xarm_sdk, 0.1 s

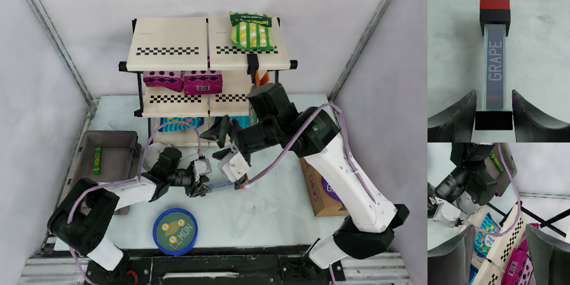R 219 15 397, -5 86 -51, 39 49 78, 60. L 271 23 72, 16 -88 -45, -98 -19 3, 39. Camera -129 18 925, 56 -2 -83, -2 -100 1
right.set_servo_cartesian([218.7, 14.5, 396.8, 123.1, -21.1, 170.1])
right.set_gripper_position(602)
left.set_servo_cartesian([270.8, 23.4, 71.5, 176.0, -63.3, -75.5])
left.set_gripper_position(395)

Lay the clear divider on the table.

right.set_servo_cartesian([218.6, 14.5, 396.7, 123.1, -20.9, 170.1])
right.set_gripper_position(603)
left.set_servo_cartesian([269.4, 24.0, 68.5, 176.3, -63.3, -75.9])
left.set_gripper_position(286)
